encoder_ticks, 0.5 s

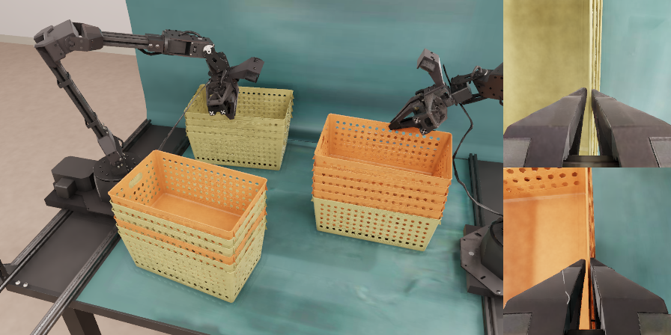R joints -56 -25 44 60 53 -83, 172 -182 235, -4 81 -59, 100 -2 -9, 2. L joints 39 -17 31 0 60 34, 204 227 183, 16 -20 -97, -98 -10 -15, 2. Camera -789 -166 807, 75 26 -60, 30 -95 -4
1412,1768,2552,2736,2652,1100,2,2494,1852,2406,2052,2732,2436,2

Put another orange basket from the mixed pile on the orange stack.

1416,1783,2564,2748,2658,1095,0,2494,1852,2406,2052,2732,2436,0
